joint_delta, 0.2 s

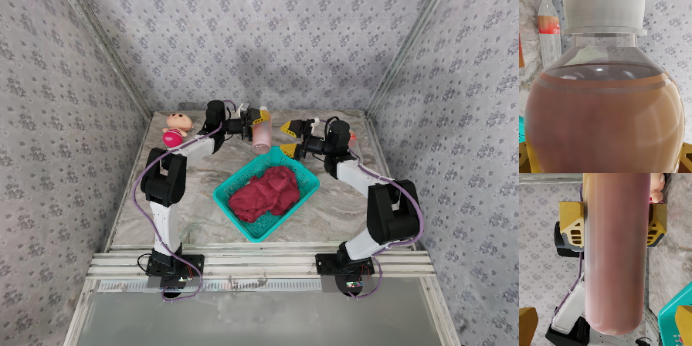R joints 10 92 53 33 -62 84, 380 -84 251, 31 95 -6, -2 -5 -100, 92. L joints -21 121 87 28 64 -86, 457 -23 235, 11 -99 -6, 3 -5 100, 63. Camera -113 -3 855, 50 0 -86, 0 -100 -1

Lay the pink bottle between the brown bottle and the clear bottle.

R501499499501509500501 L500497500506498504459
